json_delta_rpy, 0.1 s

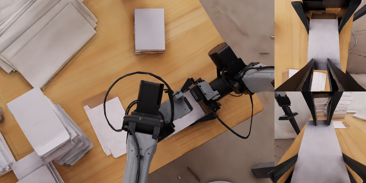R 309 -105 19, -1 95 -32, 100 1 -2, 87. L 318 -24 69, 2 -33 -94, -100 -3 -1, 35. Camera 206 120 1264, 17 -11 -98, -52 -86 0

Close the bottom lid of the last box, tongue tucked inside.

{"right": {"grip": 0.86}, "left": {"position": {"x": 0.0, "y": -2.0, "z": 2.9}, "rotation": {"roll": -6.3, "pitch": 0.3, "yaw": 0.4}, "grip": 0.35}}
